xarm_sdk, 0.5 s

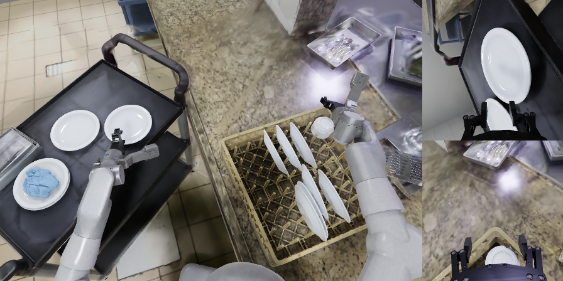R 789 -266 232, 83 -9 -55, -14 -99 -4, 70. L 511 498 162, 78 31 -54, -50 -20 -84, 33. Camera 92 61 1041, 48 10 -87, 21 -98 0
right.set_servo_cartesian([788.9, -265.9, 232.3, -176.2, -56.2, -11.2])
right.set_gripper_position(845)
left.set_servo_cartesian([511.5, 498.2, 161.6, -123.0, -0.1, -68.3])
left.set_gripper_position(401)

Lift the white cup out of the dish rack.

right.set_servo_cartesian([775.3, -277.9, 150.2, -178.1, -55.8, -9.6])
right.set_gripper_position(850)
left.set_gripper_position(406)
